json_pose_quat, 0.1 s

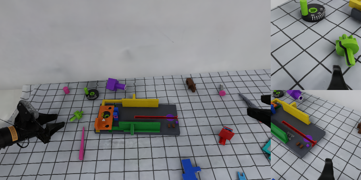R 282 -264 236, 69 50 -52, 59 -81 0, 59. L 371 344 58, 64 -59 -49, -69 -72 -4, 44. Camera 24 39 577, 69 2 -72, -1 -100 -4
{"right": {"position": [0.282, -0.264, 0.236], "rotation": [0.153, -0.828, -0.268, -0.467], "gripper": 0.059}, "left": {"position": [0.371, 0.344, 0.058], "rotation": [0.174, 0.796, -0.330, 0.476], "gripper": 0.044}}

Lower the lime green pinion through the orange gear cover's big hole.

{"right": {"rotation": [0.152, -0.828, -0.269, -0.467], "gripper": 0.060}, "left": {"position": [0.393, 0.317, 0.041], "rotation": [0.129, 0.790, -0.351, 0.486], "gripper": 0.053}}
